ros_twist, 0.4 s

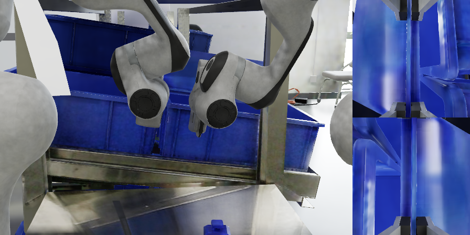R 679 -83 234, 100 7 -2, 3 -15 99, 5. L 675 34 252, 99 -12 -5, -3 15 -99, 5. Camera -470 73 451, 97 -8 -24, -8 -100 0

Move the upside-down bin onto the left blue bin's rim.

right_twist: {linear: {x: -0.007, y: 0.061, z: 0.009}, angular: {x: -0.01, y: -0.02, z: 0.09}}
right_gripper: {position: 0.000}
left_twist: {linear: {x: 0.010, y: 0.061, z: 0.006}, angular: {x: 0.00, y: -0.01, z: 0.08}}
left_gripper: {position: 0.000}
